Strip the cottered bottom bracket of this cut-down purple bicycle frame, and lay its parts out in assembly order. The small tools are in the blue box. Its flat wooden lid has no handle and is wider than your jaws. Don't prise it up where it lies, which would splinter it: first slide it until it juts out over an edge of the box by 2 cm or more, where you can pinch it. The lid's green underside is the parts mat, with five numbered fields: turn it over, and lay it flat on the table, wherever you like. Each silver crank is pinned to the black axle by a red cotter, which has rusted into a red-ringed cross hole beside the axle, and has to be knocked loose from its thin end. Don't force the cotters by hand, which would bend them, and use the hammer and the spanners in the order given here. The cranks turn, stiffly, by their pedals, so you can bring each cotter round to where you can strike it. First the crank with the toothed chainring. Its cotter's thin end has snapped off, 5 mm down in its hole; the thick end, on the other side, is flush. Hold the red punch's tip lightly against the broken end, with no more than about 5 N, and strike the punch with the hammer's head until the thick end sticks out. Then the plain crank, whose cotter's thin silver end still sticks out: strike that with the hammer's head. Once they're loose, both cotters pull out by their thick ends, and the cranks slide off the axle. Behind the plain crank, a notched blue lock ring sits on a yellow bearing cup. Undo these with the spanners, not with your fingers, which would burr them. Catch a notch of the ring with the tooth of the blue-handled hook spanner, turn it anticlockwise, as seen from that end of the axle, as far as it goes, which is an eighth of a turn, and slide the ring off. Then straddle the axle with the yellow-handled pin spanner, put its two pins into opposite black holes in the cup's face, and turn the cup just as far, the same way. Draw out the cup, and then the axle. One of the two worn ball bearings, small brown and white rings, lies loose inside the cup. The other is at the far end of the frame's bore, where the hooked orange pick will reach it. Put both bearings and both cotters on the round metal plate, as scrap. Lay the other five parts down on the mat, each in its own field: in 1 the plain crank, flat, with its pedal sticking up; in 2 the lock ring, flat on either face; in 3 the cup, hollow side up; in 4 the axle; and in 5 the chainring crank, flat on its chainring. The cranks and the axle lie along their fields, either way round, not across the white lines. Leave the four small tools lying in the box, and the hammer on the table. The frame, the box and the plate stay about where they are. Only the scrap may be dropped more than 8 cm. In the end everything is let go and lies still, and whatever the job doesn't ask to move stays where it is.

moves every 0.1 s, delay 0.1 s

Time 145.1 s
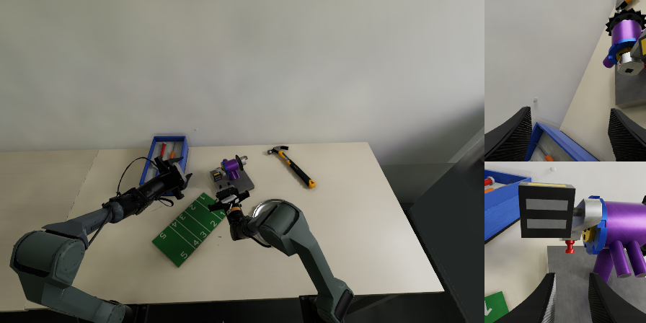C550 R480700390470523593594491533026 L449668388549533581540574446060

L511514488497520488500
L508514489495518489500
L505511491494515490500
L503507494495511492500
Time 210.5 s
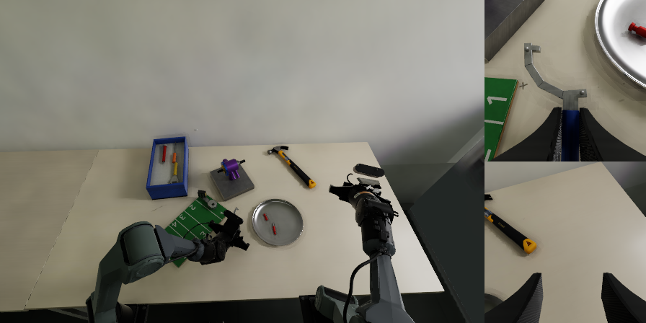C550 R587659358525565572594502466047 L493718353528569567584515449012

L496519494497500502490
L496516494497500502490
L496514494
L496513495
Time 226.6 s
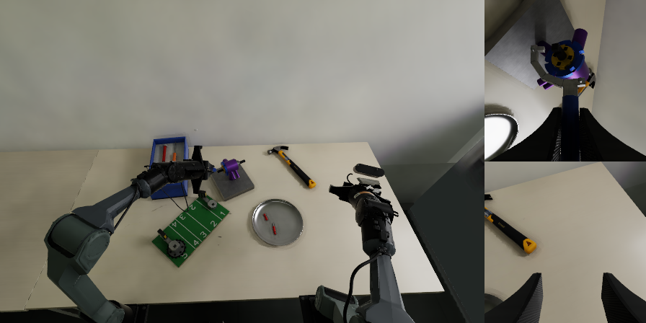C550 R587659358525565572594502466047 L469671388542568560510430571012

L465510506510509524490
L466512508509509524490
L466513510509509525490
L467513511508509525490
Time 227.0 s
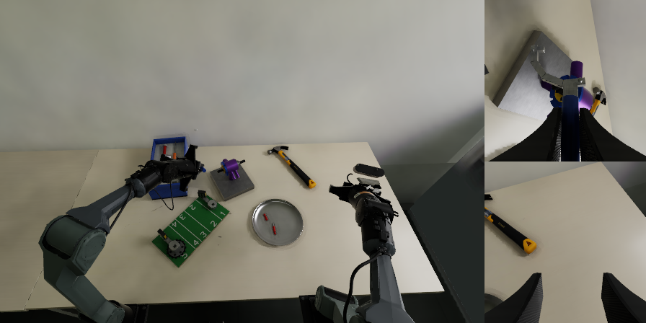C550 R587659358525565572594502466047 L460672391533570564530428563012

L467514510507509525490
L468516510506510525490
L468518509505510525490
L469520508504511526490
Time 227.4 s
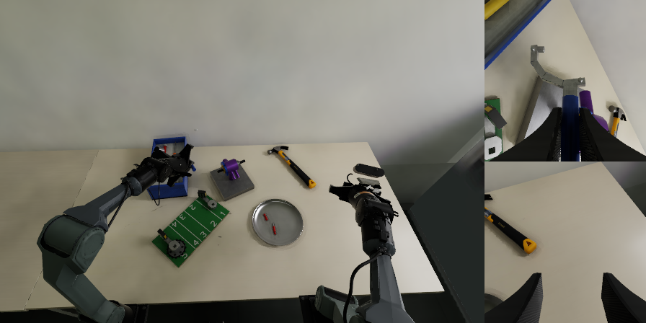C550 R587659358525565572594502466047 L450673395522570568551433553012

L470521507504511526490
L471522506503511526490
L471522505502511526490
L472521505501511525490
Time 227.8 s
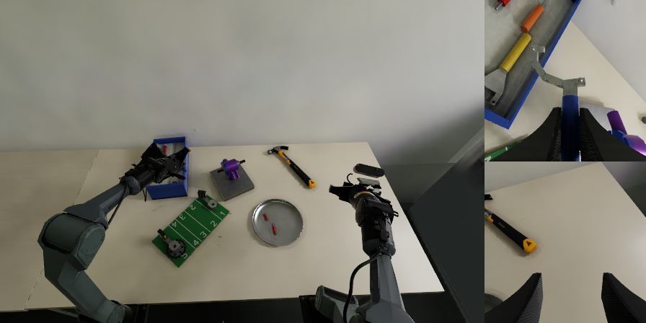C550 R587659358525565572594502466047 L439676398510571569574448543012

L472520505501511525490
L472521505500511526490
L472522506499511526490
L472523507499512526490
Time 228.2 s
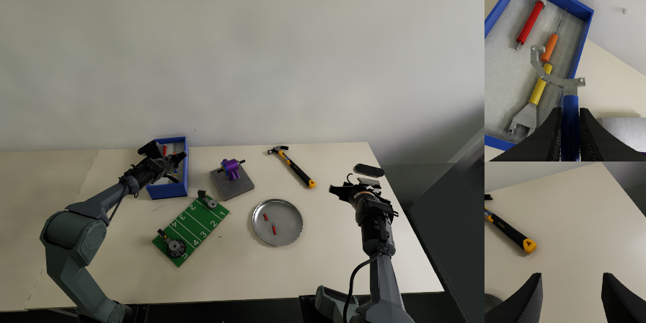C550 R587659358525565572594502466047 L431679401499571571589468533012

L472524508498512525490
L472525510498512525490
L474525511497512525490
L474525512497512525490
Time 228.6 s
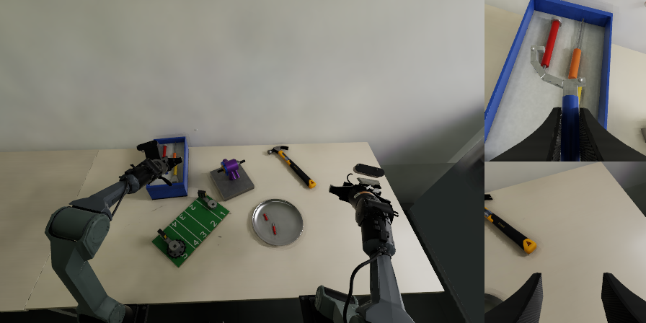C550 R587659358525565572594502466047 L421685404489570570597492523012

L473525514497513524490
L482528509497509517490
L491531504498506510490
L498533500498504504490
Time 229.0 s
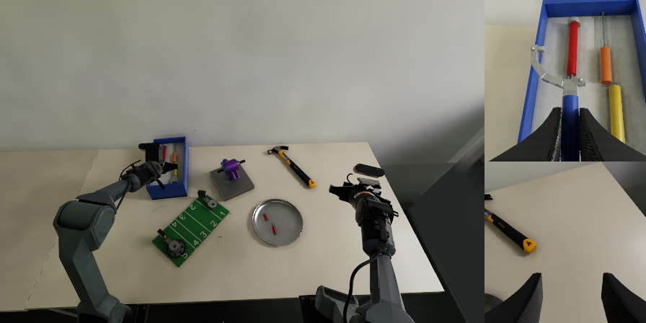C550 R587659358525565572594502466047 L413691408481569570598512515012

L502533496498503502490
L502531494497503502490
L501528494497502502490
L501525494497502501490
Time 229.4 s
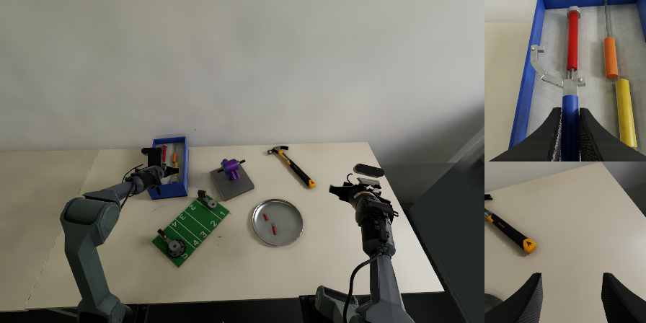C550 R587659358525565572594502466047 L413697409481568571598512514012

L501523493497502501490
L501520493497502501490
L500519493497502502490
L501520493496502502490
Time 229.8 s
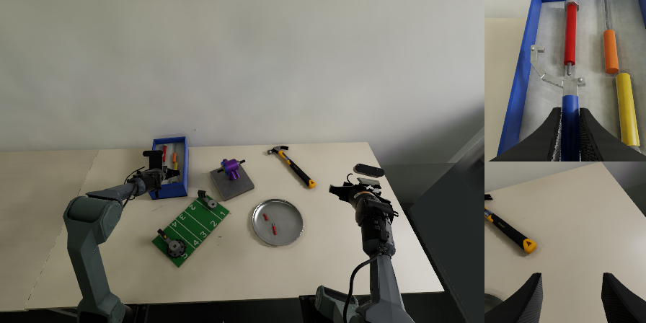C550 R587659358525565572594502466047 L414700409482568571598511514012

L500522492496502502490
L500521492496502502490
L500518492496502502490
L500515492496502502490
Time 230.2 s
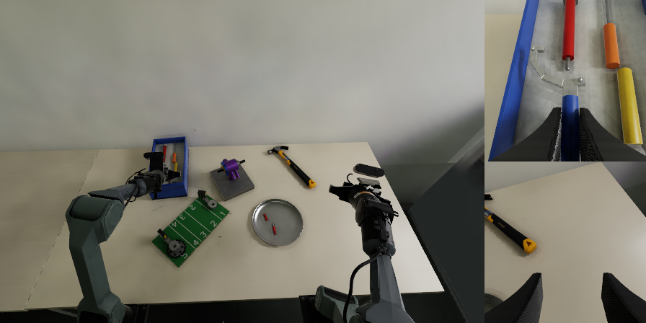C550 R587659358525565572594502466047 L414702409482568571598511514012

L500514492497502502490
L500513492497502502490
L500513493496502502490
L501511494497502502490
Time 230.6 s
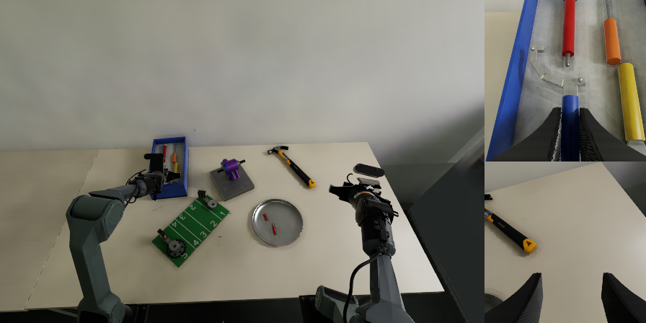C550 R587659358525565572594502466047 L414703408482568571598512513012

L501507496
L500504498
hold
hold
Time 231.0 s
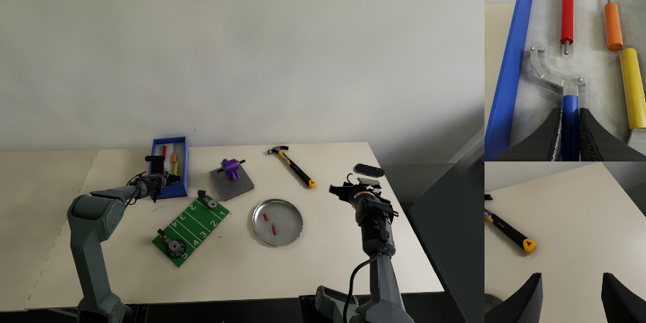C550 R587659358525565572594502466047 L414706406482570569598513512012

hold
L501499500500500500517
L501500500500500500517
L501499500500500500512
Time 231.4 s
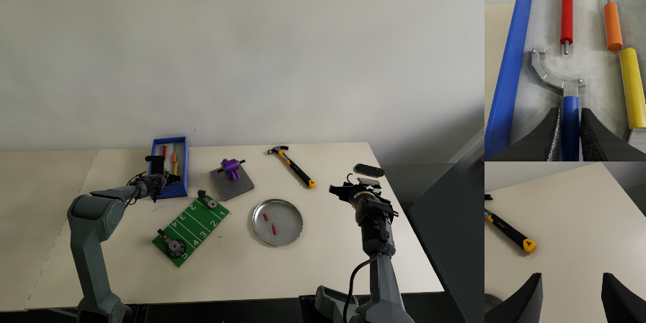C550 R587659358525565572594502466047 L414706406482570569598513511027

hold
hold
hold
hold
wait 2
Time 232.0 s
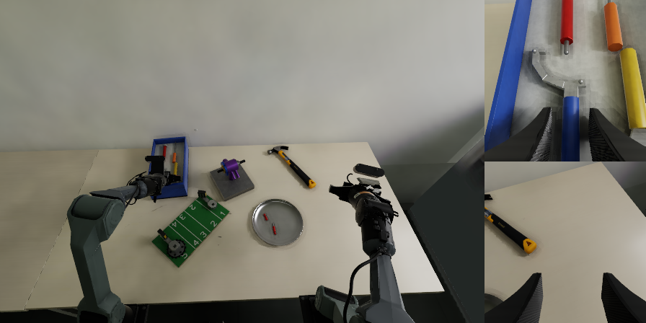C550 R587659358525565572594502466047 L414706406482570569598513512028

hold
L500487500500500499500
L499474501500499498500
L509465501500500496500
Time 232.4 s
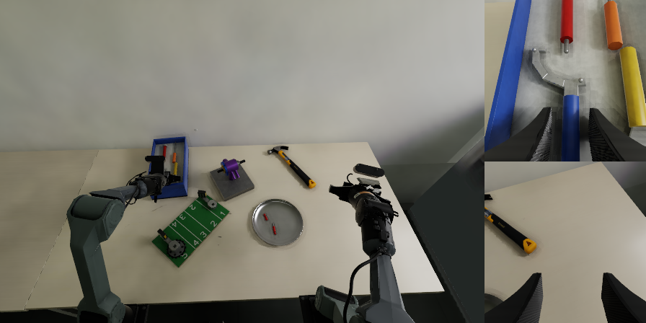C550 R587659358525565572594502466047 L414705406482571568598513511028

L519459503501500494500
L531470503498500493500
L538483502495499493500
L532491500495499494500
